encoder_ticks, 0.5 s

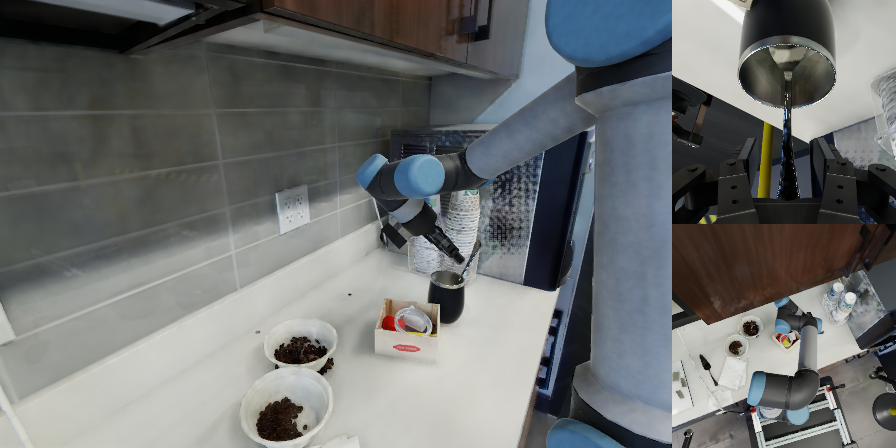R joints -204 -80 111 -107 -131 -70, 408 -210 176, -44 -52 -73, 78 -62 -3, 40. Camera 106 484 498, 67 -67 -32, -72 -69 -4
-271,1138,3315,834,559,1247,40

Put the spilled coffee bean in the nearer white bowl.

-228,1147,3229,911,609,1261,28
